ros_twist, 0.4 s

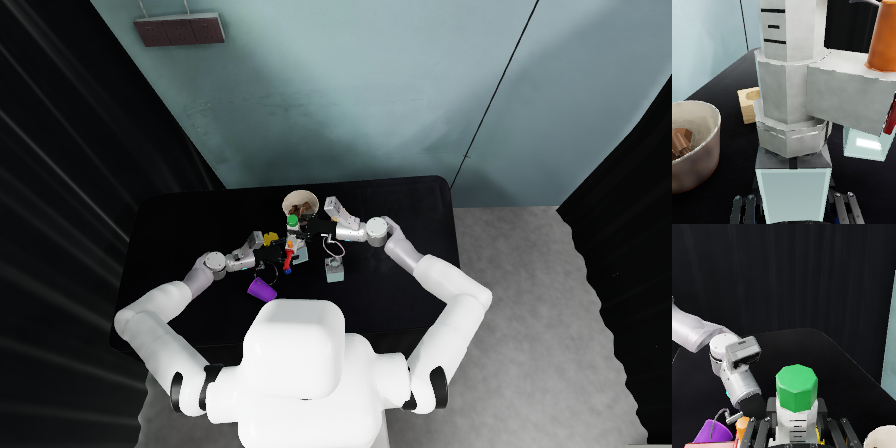R 493 69 227, 19 97 -17, 98 -19 0, 35. L 489 92 64, 35 -89 -30, -93 -36 -2, 57. Camera -96 -48 1296, 49 -1 -87, -1 -100 1

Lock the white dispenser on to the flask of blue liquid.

right_twist: {linear: {x: -0.004, y: 0.001, z: 0.000}, angular: {x: 0.00, y: 0.01, z: -0.52}}
right_gripper: {position: 0.000}
left_twist: {linear: {x: -0.015, y: -0.008, z: 0.000}, angular: {x: -0.01, y: 0.00, z: 0.81}}
left_gripper: {position: 0.016}
